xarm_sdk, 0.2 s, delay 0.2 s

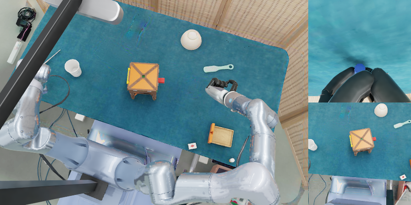R 447 -344 348, 80 -44 -40, -14 51 -85, 3, tips -16 94 105, -39 101 140, -39 76 93, -50 75 74, -64 75 60. L 336 580 12, 57 -21 -79, 34 94 -1, 14, tips 9 97 115, 33 107 145, 30 72 85, 43 78 70, 57 75 56. Camera 7 -193 1224, 28 10 -95, 34 -94 0
right.set_servo_cartesian([447.4, -344.0, 348.5, -115.4, 20.4, -128.0])
right.set_gripper_position(23)
right.move_thumb(-16.0, 93.6, 104.9)
right.move_index(-39.3, 100.7, 139.7)
right.move_middle(-39.1, 75.8, 92.6)
right.move_ring(-50.4, 75.3, 73.7)
right.move_little(-64.1, 74.9, 59.6)
left.set_servo_cartesian([336.1, 579.9, 12.1, -179.4, 37.6, 160.5])
left.set_gripper_position(111)
left.move_thumb(9.2, 96.7, 115.0)
left.move_index(33.3, 106.6, 145.5)
left.move_middle(29.7, 71.6, 85.2)
left.move_ring(42.6, 78.5, 69.8)
left.move_little(56.5, 74.9, 56.3)

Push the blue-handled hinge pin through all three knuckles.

right.set_servo_cartesian([445.5, -306.6, 335.9, -124.4, 26.9, -140.6])
right.set_gripper_position(144)
right.move_thumb(-18.3, 92.6, 110.3)
right.move_index(-39.9, 104.0, 141.5)
left.set_servo_cartesian([335.2, 565.4, 66.3, -173.6, 39.4, 164.9])
left.set_gripper_position(0)
left.move_index(33.3, 106.4, 145.3)
left.move_ring(42.5, 78.5, 69.7)
